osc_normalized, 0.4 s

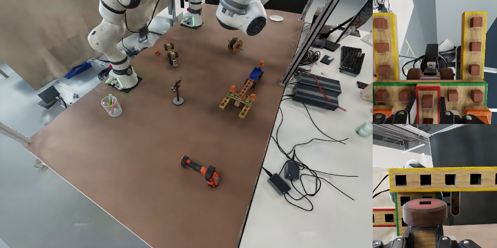R 565 -145 532, -50 86 9, 85 50 -14, 32. L 522 -86 540, 49 -87 -9, 17 -1 98, 31. Camera 821 -1087 765, -29 48 -83, 87 49 -2

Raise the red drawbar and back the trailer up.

[-0.005, 0.005, -0.003, -0.007, 0.001, -0.001, -0.09, 0.001, -0.003, 0.001, 0.000, -0.001, 0.000, 1.00]
